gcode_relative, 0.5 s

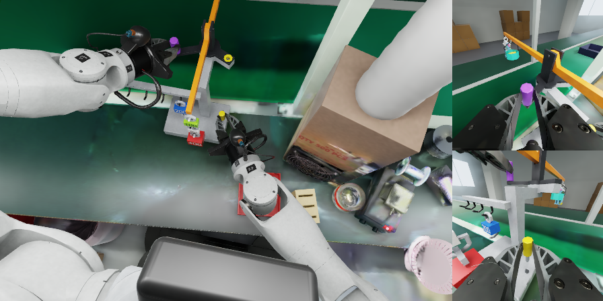R 422 81 139, 80 53 -27, 55 -83 1, 18. L 528 222 274, 76 -41 -50, -47 -88 0, 21. Camera 107 6 907, 27 5 -96, 20 -98 0

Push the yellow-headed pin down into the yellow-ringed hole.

T1 G91 G1 X45.2 Y2.1 Z125.3 A-0.4 B0.0 C-4.8 S0.0
T2 G91 G1 X0.0 Y0.0 Z0.0 A0.0 B0.0 C0.0 S0.0
